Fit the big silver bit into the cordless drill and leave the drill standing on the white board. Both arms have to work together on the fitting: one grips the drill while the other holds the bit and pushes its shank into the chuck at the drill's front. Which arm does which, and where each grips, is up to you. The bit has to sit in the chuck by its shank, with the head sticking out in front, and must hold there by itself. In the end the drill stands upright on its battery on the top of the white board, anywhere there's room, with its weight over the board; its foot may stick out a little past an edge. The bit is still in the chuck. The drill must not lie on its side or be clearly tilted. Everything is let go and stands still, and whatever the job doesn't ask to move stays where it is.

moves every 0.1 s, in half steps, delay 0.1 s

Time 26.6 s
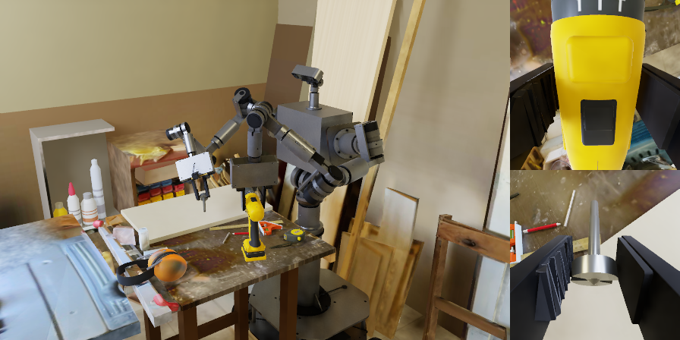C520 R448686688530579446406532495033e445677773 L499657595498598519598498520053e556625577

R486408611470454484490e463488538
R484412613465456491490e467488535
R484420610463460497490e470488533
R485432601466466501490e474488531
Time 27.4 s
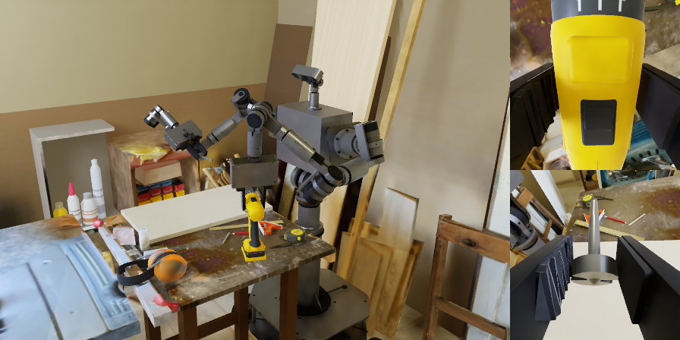C520 R444657728566553446428522434033e434673785 L499657595498598519598498520053e556625577

hold
hold
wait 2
L496500507e496500502
L483502525500496500490e483500510
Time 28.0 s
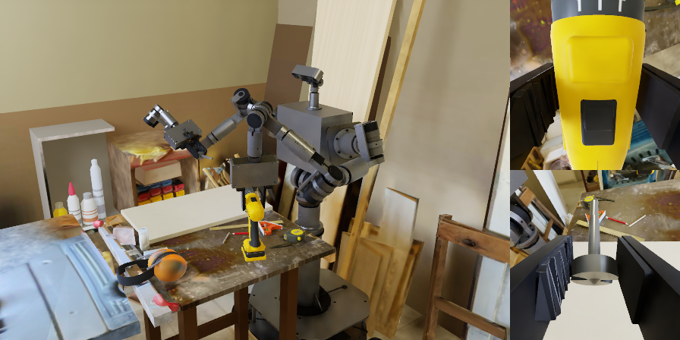C520 R444657728566552446428522434033e434673786 L498657595498598519598498520053e555625578

L465504551500492500490e468500522
L451504580500490500490e455498535
L443504602500486500490e444496547
L442504622498486499490e438494557
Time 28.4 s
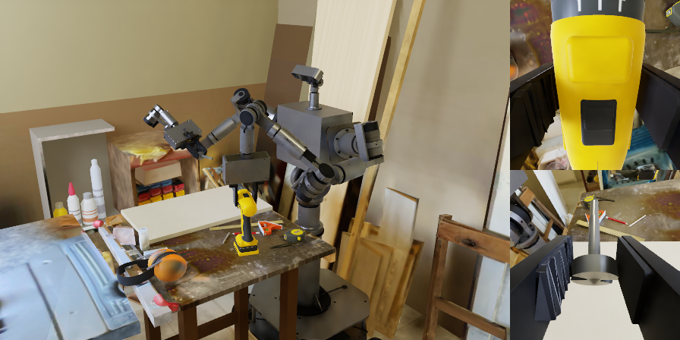C520 R444657728566552446428522434033e434673786 L489658611496598519595498530053e547624585

L442504640498484499490e435492567
L449504651500484500490e435492575
L460504659499484502490e440492578
L472504660499484502490e447488582
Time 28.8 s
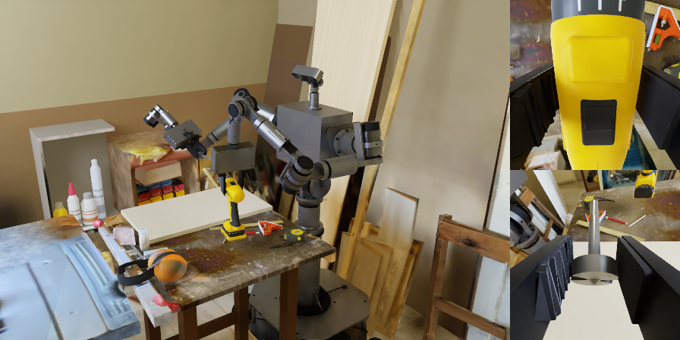C520 R444657728566552446428522434033e434673786 L478659642494598518590498543053e534623600

L483506655499486502490e454488582
L493508643500486500490e461490580
L502506626500488500490e469490571
L507506604499490502490e477492559
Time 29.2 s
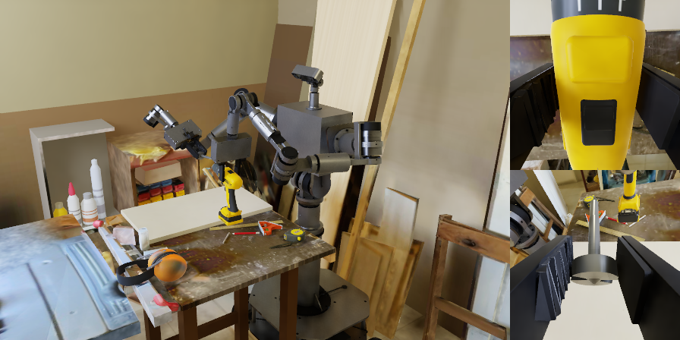C520 R444657728566552446428522434033e434673786 L476660672491598517585499553053e526621615

L508506578499494502490e485494543
L504504544e492496526
L502500516e497498508
hold
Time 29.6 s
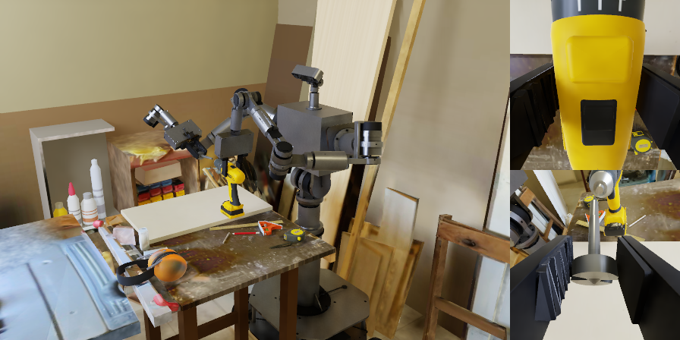C520 R444657728566552446428522434033e434673786 L477661683490598516584500555053e523620622

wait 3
R502500497
R506500492
R507500490
R507500493
R506500494
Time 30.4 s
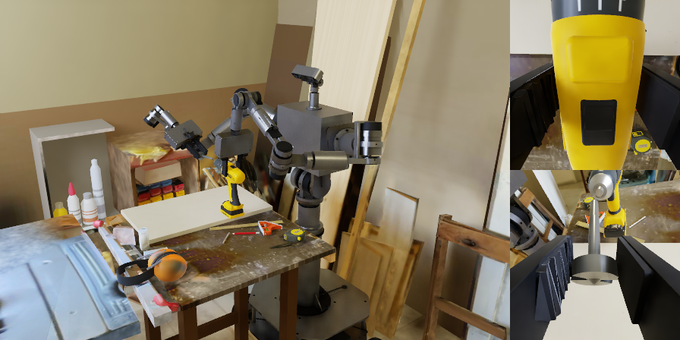C520 R445657727566552445428522434033e434673785 L477661683490598516584500555053e523619622

R504500493
R504500493
R503500495
R503500495498500499490
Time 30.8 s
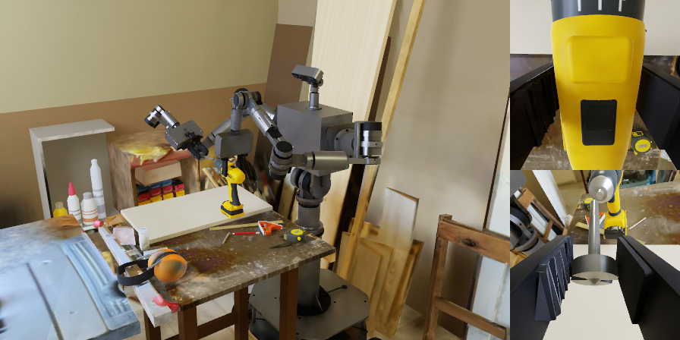C520 R446657726566552445428522434033e435673785 L477661683490598516584500555053e523619622

R503500495
R502502497
R502500497
R502500497
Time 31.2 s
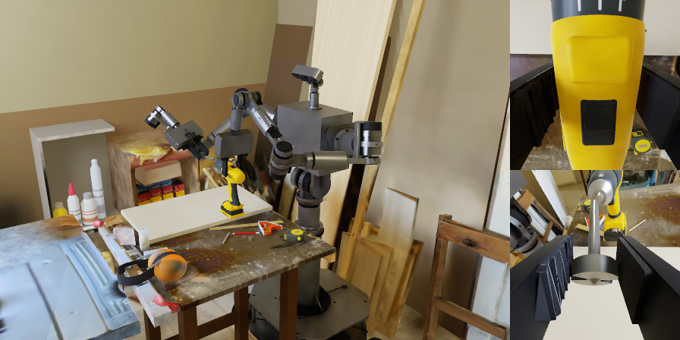C520 R446657725566551445428522434033e435673784 L477661683490598516583500555053e523619622

R502500497
R503500495
R503500495
R504500498e500502507
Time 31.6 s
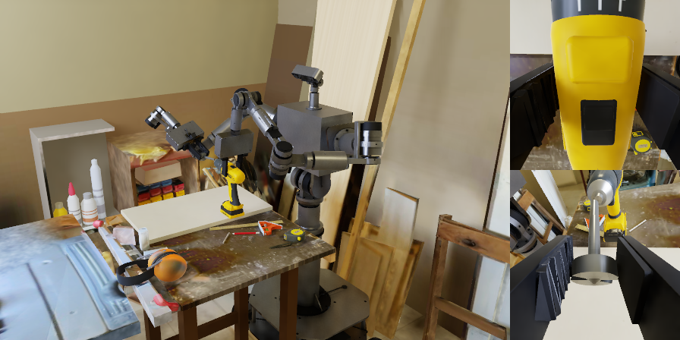C520 R447657724566551445428522434033e435673784 L477661683490598516583500555053e523619622

R502500497e499504509
R502502497
R502502497
hold
